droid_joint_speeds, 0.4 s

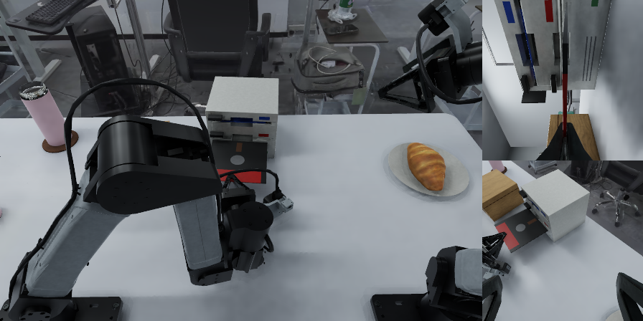R joints -16 66 69 -61 -49 -49, 275 -256 288, 55 63 -55, 75 -66 -2, 96. L joints -73 132 41 81 -82 82, 262 26 59, 99 16 -3, -3 2 -100, 2. Camera -178 0 563, 70 1 -71, 0 -100 -2

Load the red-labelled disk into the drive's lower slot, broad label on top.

[0.00, 0.00, 0.00, 0.00, 0.00, 0.00, 0.02, 0.00, 0.01, 0.02, -0.01, 0.00, -0.01, 1.00]
